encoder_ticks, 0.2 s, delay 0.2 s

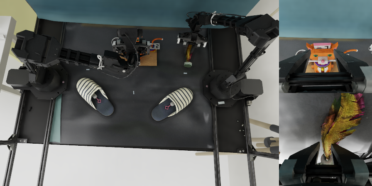R joints -59 11 33 16 66 28, 201 -288 28, -41 4 -91, -12 -99 1, 22. L joints -4 20 -6 62 88 -107, 149 16 240, 88 0 -47, 2 -100 3, 51. Camera -269 -23 943, 23 0 -97, 4 -100 1
1373,2178,2420,2226,2804,2370,22,1999,2278,1977,2757,3044,836,51

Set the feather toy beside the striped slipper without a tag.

1373,2178,2420,2225,2804,2370,0,1981,2236,2025,2732,3018,903,50
